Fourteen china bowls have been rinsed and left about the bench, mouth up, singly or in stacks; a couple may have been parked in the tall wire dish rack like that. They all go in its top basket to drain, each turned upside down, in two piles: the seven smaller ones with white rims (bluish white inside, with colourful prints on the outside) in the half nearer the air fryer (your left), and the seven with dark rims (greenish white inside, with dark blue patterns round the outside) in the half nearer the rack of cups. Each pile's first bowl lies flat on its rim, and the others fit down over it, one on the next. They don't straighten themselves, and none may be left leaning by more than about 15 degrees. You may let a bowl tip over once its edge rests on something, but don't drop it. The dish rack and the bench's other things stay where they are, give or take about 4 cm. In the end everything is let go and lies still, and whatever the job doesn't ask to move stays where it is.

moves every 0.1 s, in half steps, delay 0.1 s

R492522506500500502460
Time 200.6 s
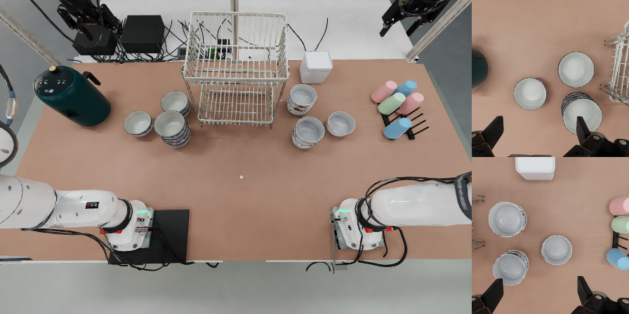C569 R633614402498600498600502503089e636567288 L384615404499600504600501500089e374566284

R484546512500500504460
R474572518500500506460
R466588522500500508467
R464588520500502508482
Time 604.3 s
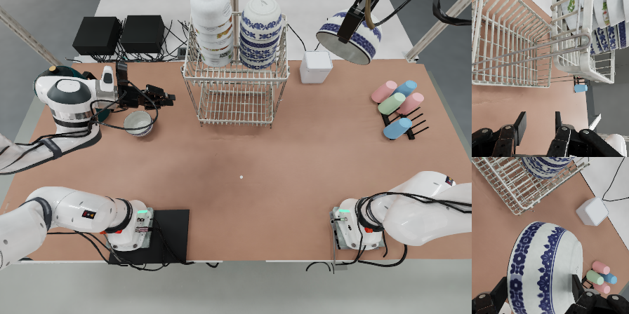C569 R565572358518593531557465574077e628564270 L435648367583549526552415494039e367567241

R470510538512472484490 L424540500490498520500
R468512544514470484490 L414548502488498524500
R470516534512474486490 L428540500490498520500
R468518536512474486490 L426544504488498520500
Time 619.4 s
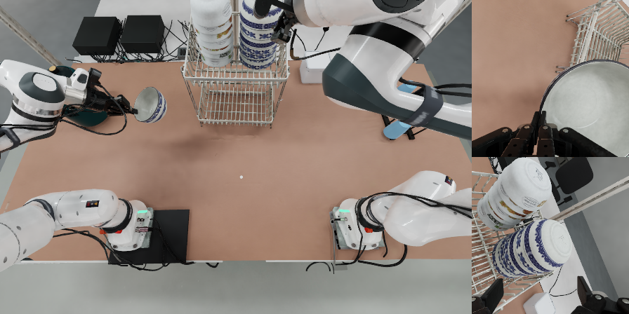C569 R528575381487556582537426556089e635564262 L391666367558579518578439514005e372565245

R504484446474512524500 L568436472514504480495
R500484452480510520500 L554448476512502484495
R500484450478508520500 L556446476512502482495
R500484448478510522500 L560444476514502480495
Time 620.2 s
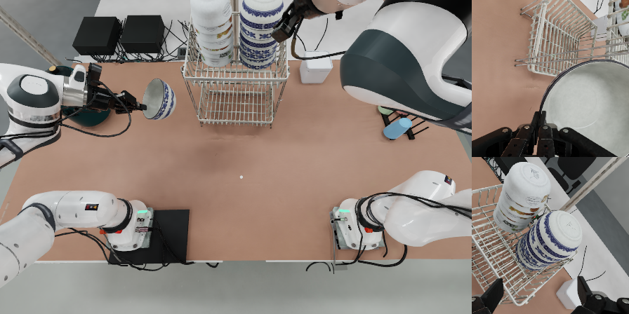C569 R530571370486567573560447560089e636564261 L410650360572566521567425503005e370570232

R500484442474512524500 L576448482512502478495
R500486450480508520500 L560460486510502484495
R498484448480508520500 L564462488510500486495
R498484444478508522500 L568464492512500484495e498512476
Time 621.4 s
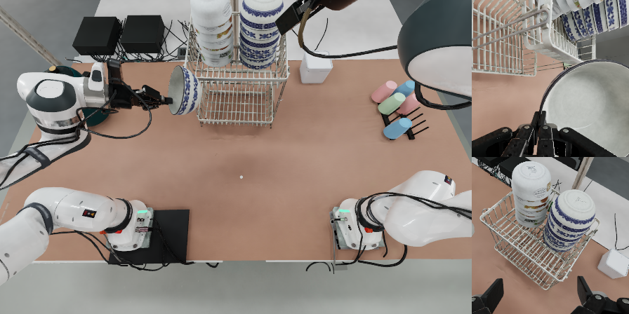C569 R531566355478579558582483554089e638564258 L443634355588542520545411489005e365572228

R500482440474510526500 L576470510512498484495
R502484450478506520500 L562480512508498488495
R502482450478506522500 L564482516508498488495
R502482448478506522500 L570480522508498488495
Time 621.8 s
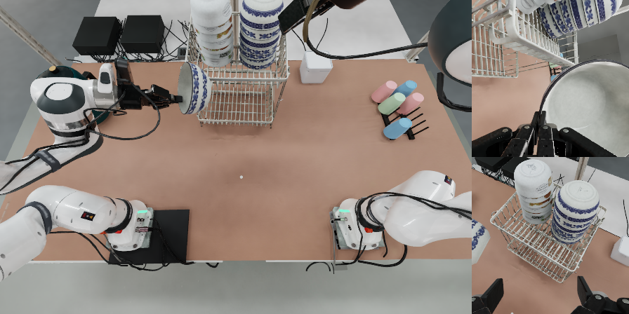C569 R531564349474581553587496549089e640564257 L454629353592533520537409483005e364572229

R502480444476508526500 L582476524508498486495
R504482450480506520500 L568484526506498490495
R506482450480506522500 L572484526506498490495
R504484450478506522500 L576482528506498488495
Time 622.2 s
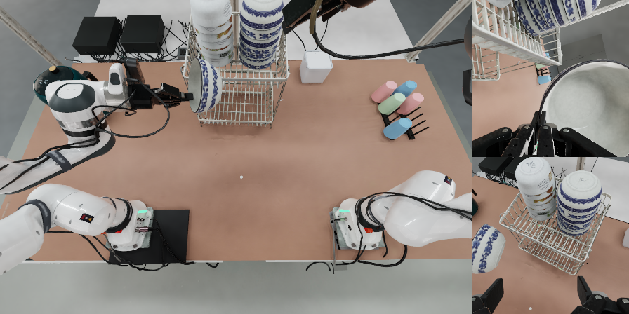C569 R531562344469582548590508543089e641565256 L465624352595525519529407478005e364570232

R504486448476508524500 L586476528506498486495
R506488456480506520500 L572486526504498490495
R506496462482504518500 L574486526504498490495
R506502466484502516500 L578484528506498488495
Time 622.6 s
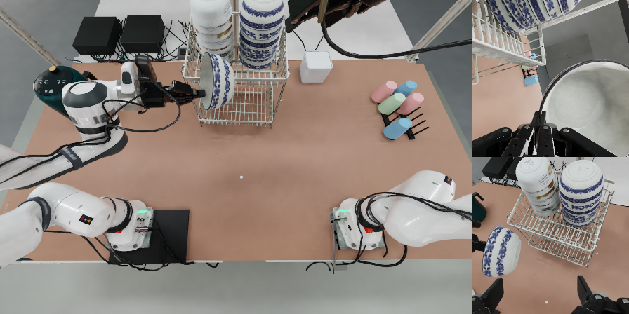C569 R531561340465583544591519537089e643565254 L474619352597517517521406475005e365568237

R504510468484502516500 L588480526506498486495
R504510472486500514500 L574488526504498490495
R504512478490498512500 L578488524504498488495
R502514484492498510500 L580486526506498488495
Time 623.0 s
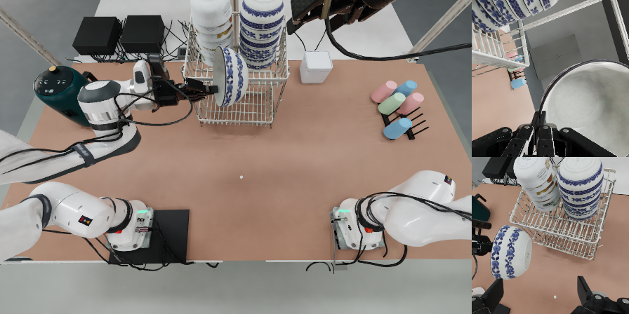C569 R532562338463584541591525532089e644565254 L485615351598509516513405470005e368566243

R500518488494496510500 L590480524506498486495
R500514488494496510500 L576488522504500488495
R500510486494494510500 L580488522504500488495
R502502484496494508500 L582486522504500486495
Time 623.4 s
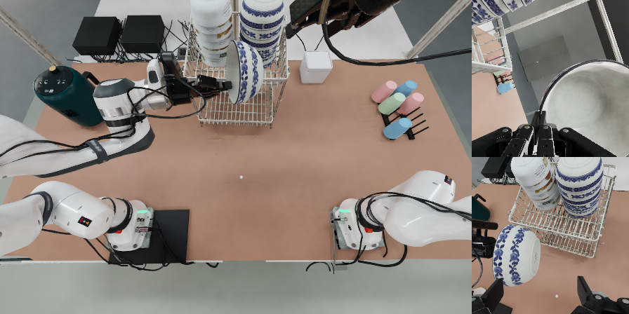C569 R532564338463584540591526531089e645565253 L496610351599501514506406466005e371565249

R502498484496494508500 L592480520506502484495
R500496484496494508500 L578488520504502488495
R500496484496494508500 L578490520502502488495
R502498488498494506500 L572490522502500488495
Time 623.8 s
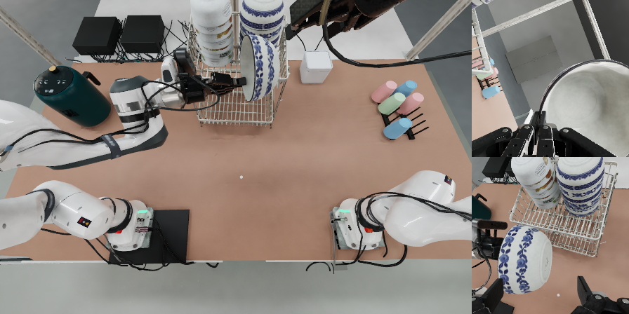C569 R532564338461584539591528531089e646565252 L507606351599493511498407462005e375564256

R504498492 L570490522502500488495
R502500496 L566494520502500490495
L552500520500498492495
L546502520500498494495
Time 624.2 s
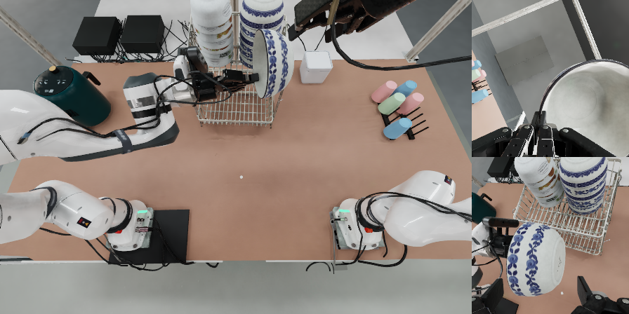C569 R532564336459583537590531532089e647566251 L516602351599487509492409460005e379563262

R496502502 L538504518498498494495
L534504518498498494495
L532506518
L530508516498498496495
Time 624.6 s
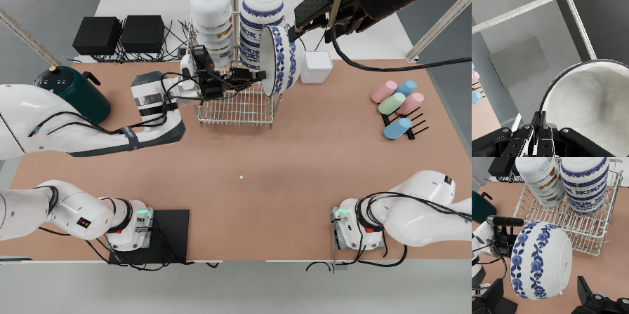C569 R532564336458583537590530533089e647566251 L520601351598484508489410459005e381563265

L530508516
L530508516498498496495
L526510516
L522512518
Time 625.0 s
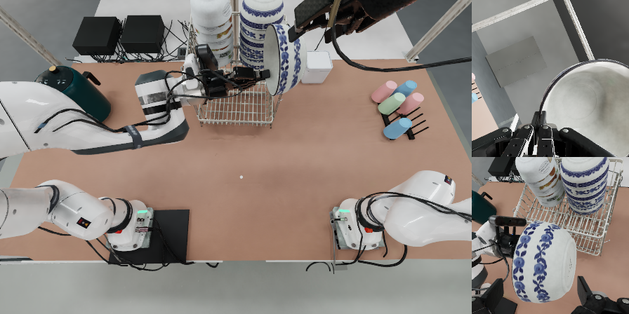C569 R532564336458583537590530533089e647566251 L522600351598482507487410458005e382564267

L516514518
L514514518
L512514516
L510516516
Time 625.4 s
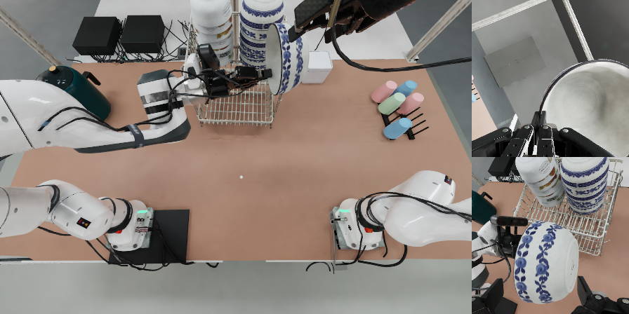C569 R532564336458583537590530533089e647566251 L524599351598481507486410458005e383564268

L510516514
L508512512
L504506508
L502502504
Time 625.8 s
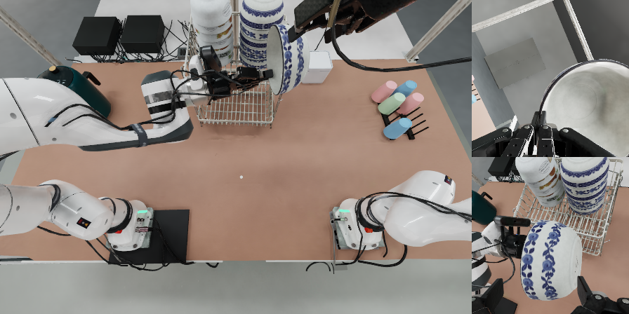C569 R532565336459583537590530533089e647566251 L525601353598481508486410459005e384564270

hold
hold
R500496500 L496498498
R500496500 L496498498
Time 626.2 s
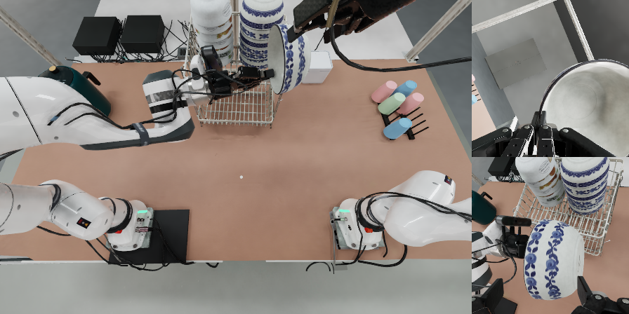C569 R532565337458583537590530533089e647566251 L525601353598481509486410459005e384564271

L494498498
L494498498
L494498498
L494498498
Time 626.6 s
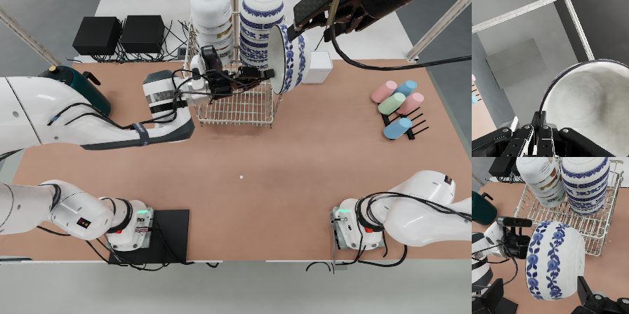C569 R532564337458583537589530533089e647566251 L525601353598481509487410459005e384564271

L494498498
L494498498
R500506502 L494498498
R500510506 L496498498
R498518512 L496500498
R498526516500502498500 L498502496
R498530520 L498504496
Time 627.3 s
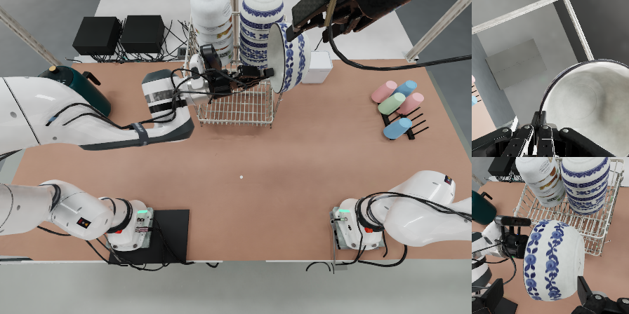C569 R531565337459583537590530533089e647566252 L525601354598481509487410459005e384564270

R500532520 L498504498
R502526518
R504524516
R506522514
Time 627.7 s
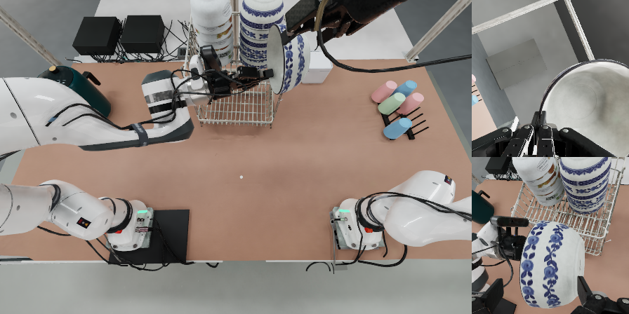C569 R530568339459584536590530532089e646565253 L525601353598482509487410459005e384564270

R506522512
R506522512
R506524514
R506522512
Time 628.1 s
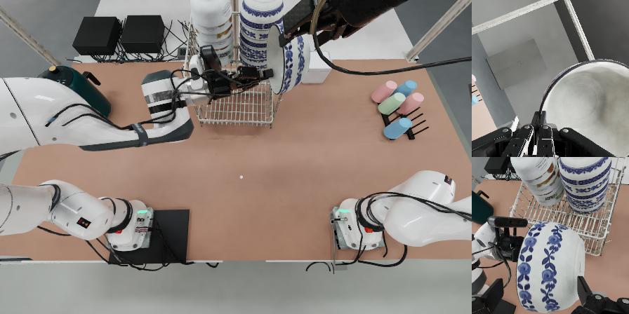C569 R530570340460584536590530532089e646565253 L525601353598482509487410459005e384564270

R506520512
R508516510
R508512508
R510510506
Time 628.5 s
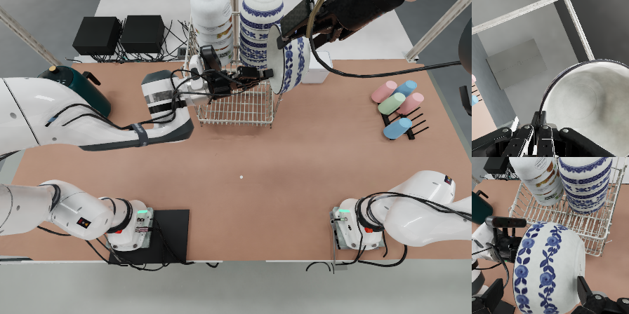C569 R529572341460584536590530532089e646565253 L525601353598482509487410459005e384564270

R510508506
R510508506
R510508504
R512506502
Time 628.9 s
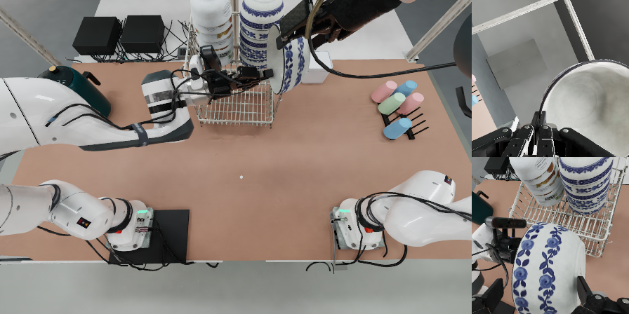C569 R529572342459584537590530532089e646565253 L525601353598482509487410459005e384564270

R512502498
R512500496
R508498496
R504498496
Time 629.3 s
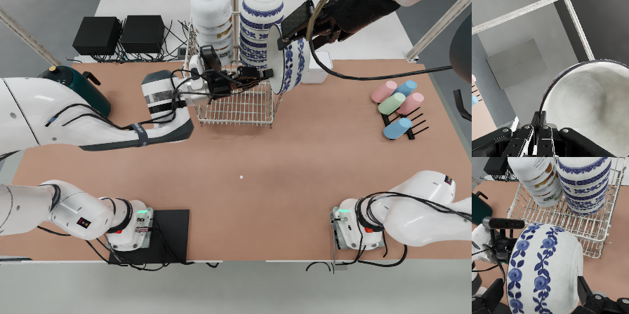C569 R530573342459583537590530532089e647566252 L525601353598482509487410459005e384564270

hold
hold
R496502502
R496500502
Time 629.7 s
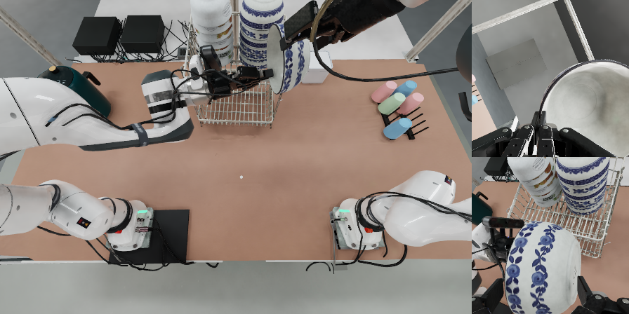C569 R531573341459583538590529532089e647566251 L525601353598481509487410459005e384564270

R496500502
R496498502
R496498502
R496498502
R498498504
R498498504
R498498504
R496498502
R496498502
R496498502
R496498502500500500460
R496498502500500500460
R496498502500500500460
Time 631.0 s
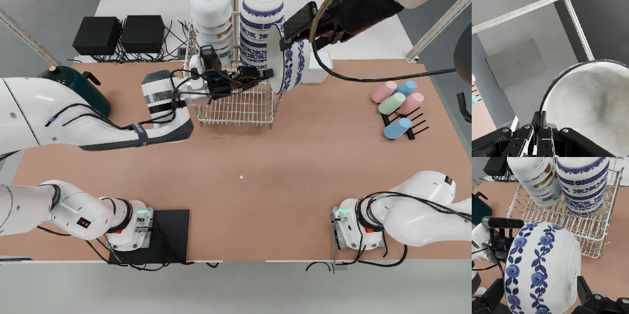C569 R531573342459583538590530532082e647566251 L525601353598482509487410459005e384564270

R500502502498500500460
R500502502498500500460
R500502500498500500460 L502498496
L502498496
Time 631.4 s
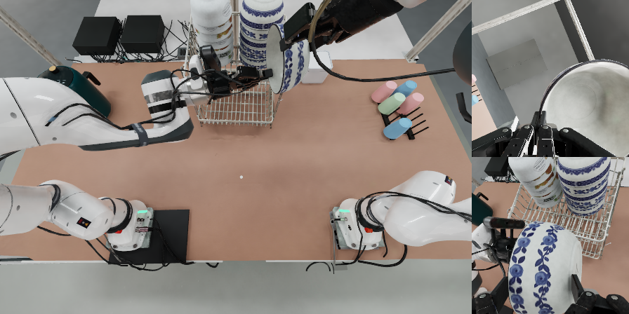C569 R530573342459583538590530532076e647566251 L524602354598482509487410459005e384564270

L502498496
L502498496
L502498496
L502498496
L502498496
L502498496
L502498496
L502498496
L502498496
L502498496
L502498496
L502498496502500500535
L502498498502500500535
L502498498502500500534
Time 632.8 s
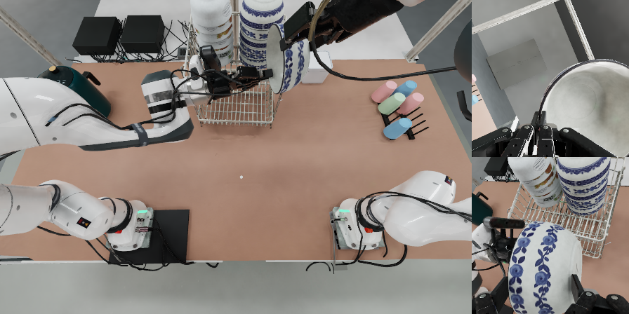C569 R531573342460584537590530532076e647566251 L525601353598481508486410459018e383564270

L500506502500498502521
R496494496 L498512508500496504508
R496490494 L498514510
R498490494 L498514508
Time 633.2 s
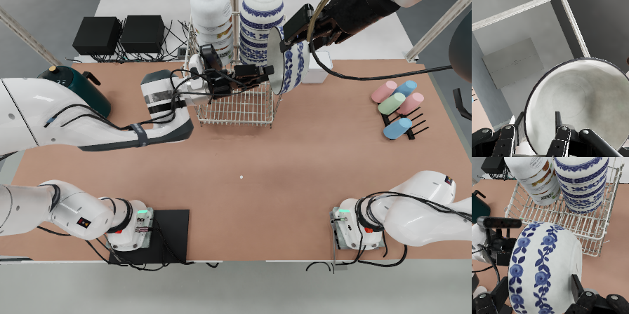C569 R531574342460584536590529531076e647566252 L525599352598480508485410459039e383564270

R498490496 L498516510
R500490498 L498516508
R502490500 L500512506
R504492500 L500508504
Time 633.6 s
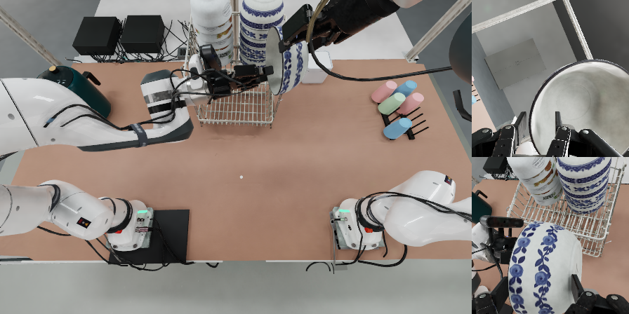C569 R530574342459584537590530532076e647566252 L525600353598481509486410459039e383564269

R504494498 L500506502
R510496498 L490506500
R516496500 L478506500
R530496498500500496490 L456510498
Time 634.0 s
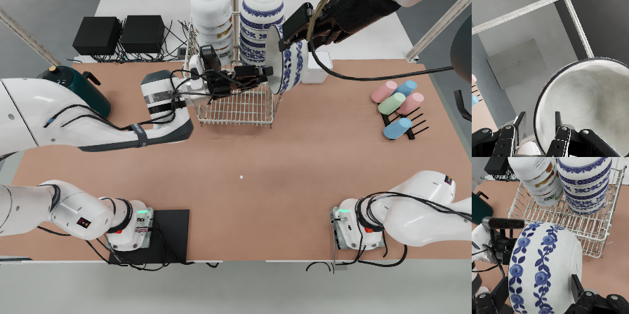C569 R530573342459583537590530532076e647566252 L525601353598482509487410459039e383564269

R544498498498498494490 L436510496
R568498494494492486490 L412506490
R586496490492488480490 L396502484
R576494490492488482490 L408498482
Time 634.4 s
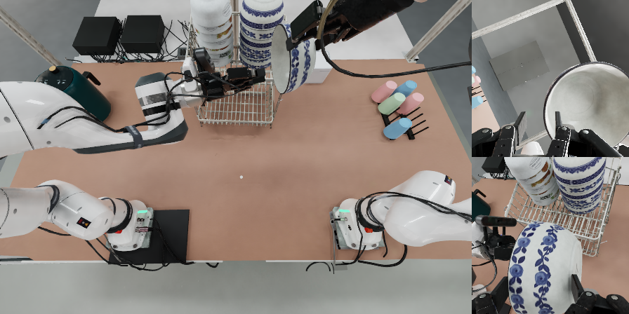C569 R535573342461585536590528533076e648566251 L518604354598483511489410458039e381564267

R574490488490486478490 L404492482
R572490484488484476490 L400488480496506498500
R570490486488482474490 L400486482496506498500
R566488494488480472490 L394480484496506498500
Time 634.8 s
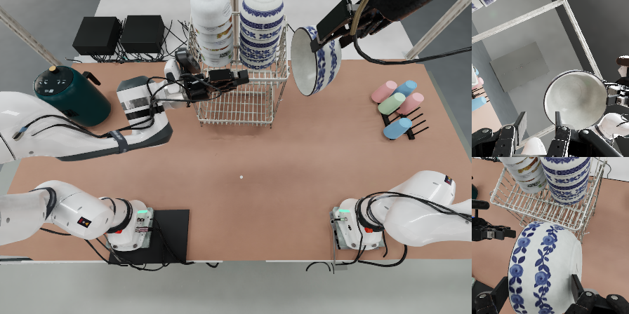C569 R549571339469591529590518539076e649566251 L504603353598482511489411457039e375563258

R560490502488480468490 L392478484496506498500
R552492508490480468490 L394474482494506498500
R546492520492478464490 L392474482494504498500
R544490528494476460490 L392472480494504498500
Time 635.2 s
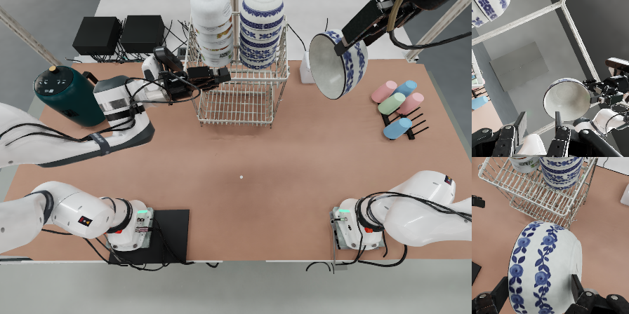C569 R559570337479595521588509548076e647565254 L491601354598482511489411457039e371564251

R534492530496480464490 L410478480496504498500
R530490536498478462490 L422480480496506498500
R530490540498474458490 L432484480494506498500
R528490544502470454490 L452488482494506498500
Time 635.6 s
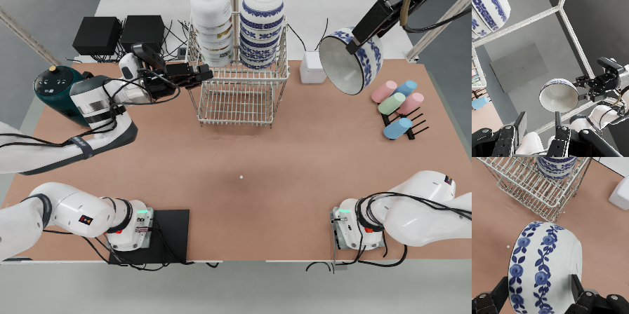C569 R564569339491598518583497556076e642564260 L480598353598482511489411456039e367566244

R522488548504466454490 L466492486494506498500
R508488556508466456490 L480494484496506498500
R500488558510464458490 L486496486496506498500
R492490564516464462490 L488496488496506498500
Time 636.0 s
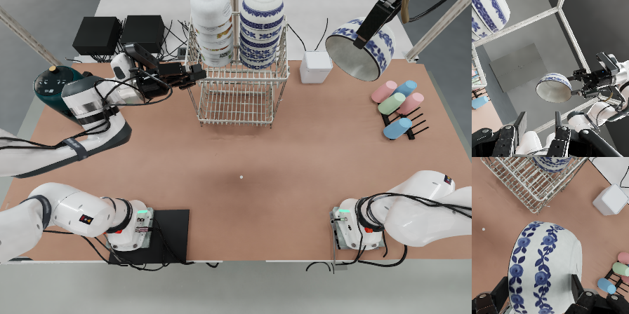C569 R568568345507597521569480569076e634564267 L477597352598482511488411457039e366566242

R486490568520462464490 L488496488496506500500
R480492574526462470490 L488496492
R472492580530460474490 L490496494
R464494586532460476490 L494496496
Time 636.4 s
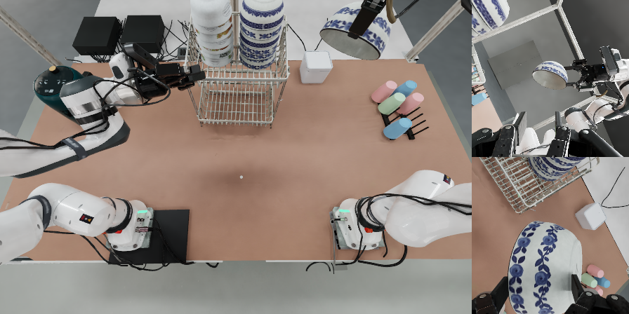C569 R564566356516592536548461579076e629564270 L475597351598482509487410458039e366567241

R460500588534460476490 L500498496
R456504588534460478490
R452508586534462480490
R468508566526470484490
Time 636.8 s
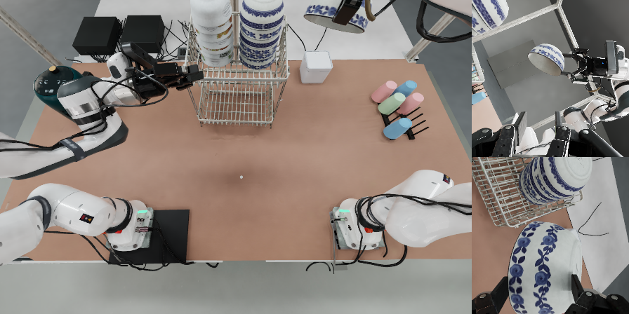C569 R557565368514585551531447579076e628564270 L475597351598482509487410459039e366567240

R468506562526472486490 L504502500
R468502564526472486490 L504502500
R470500564526474488490
R468502568526474488490
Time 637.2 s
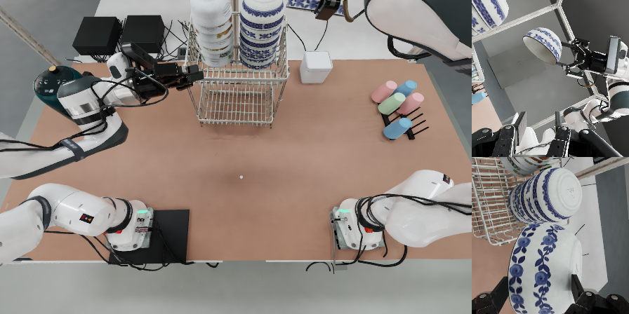C569 R548566377508577563517437576076e628564270 L475597351598482509487410459039e366567240

R464504572526474490490
R460504576526474490490
R454506578526474492490
R450506582526476492490
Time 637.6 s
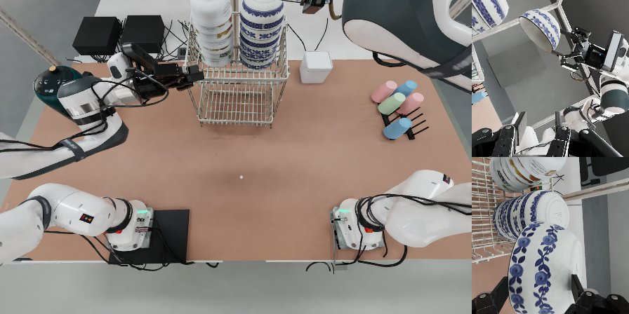C569 R539566388498568573505427568076e628564271 L475597350598482508487410459039e366567240

R444506586526476492490
R460508568520482492490
R460514570522484492490
R460518570526484494490
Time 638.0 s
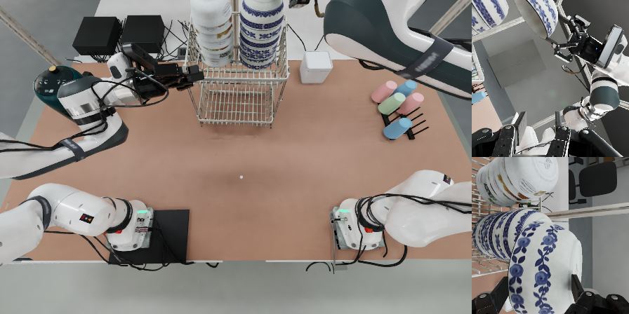C569 R532566396490562578499421562076e627565273 L475597350598482508487410459039e366567240

R460520570526484494490
R468532562526488496490
R478538552524492496490
R484536542522496500490
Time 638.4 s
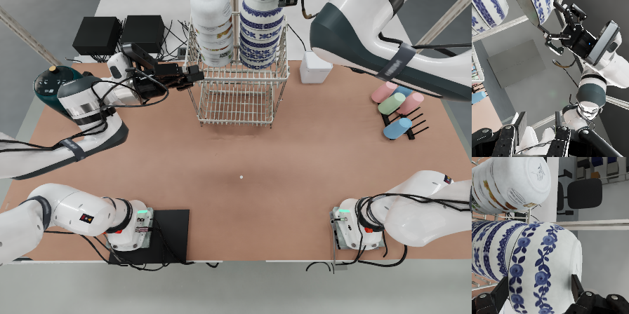C569 R525569405483551584493414551076e626565275 L475597350598482508487410459039e366567240

R490534534518498500490
R496524526514500500490
R500520520512502500490
R502518518510502502490
